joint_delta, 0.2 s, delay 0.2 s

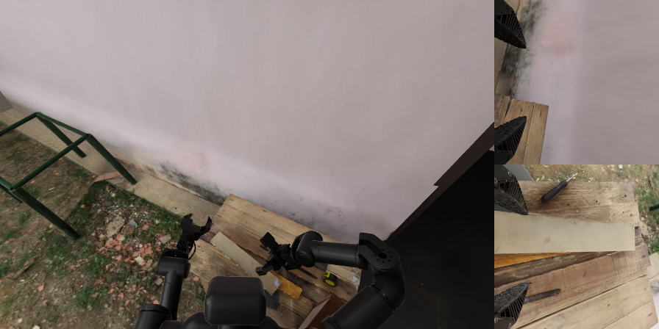R joints -120 -53 137 -130 -104 27 -14, 366 -99 118, 24 43 -87, 81 -59 -7, 95. L joints -2 10 2 -119 8 42 -5, 594 237 154, 95 -11 -28, -12 -99 -1, 95. Camera -63 -33 1232, 70 2 -71, 5 -100 2

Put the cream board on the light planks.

R542560477518471463461500
